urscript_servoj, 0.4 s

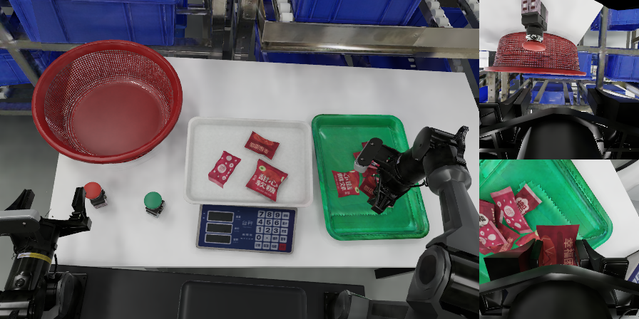R joints -14 91 -59 0 66 -71, 257 -362 131, -2 0 -100, -84 55 2, 38. L joints 3 0 3 6 21 -9, 174 320 149, 95 12 -30, -14 99 -5, 86. Camera -26 4 857, 41 -6 -91, 7 -99 10
servoj([-0.2445, 1.5899, -1.0266, 0.0052, 1.1533, -1.2429]) # right
rq_move(143) # right
servoj([0.0455, -0.0004, 0.0452, 0.1003, 0.3654, -0.1508]) # left
rq_move(0) # left

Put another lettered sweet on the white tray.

servoj([-0.2440, 1.5675, -1.0624, 0.0060, 1.1572, -1.2426]) # right
rq_move(160) # right
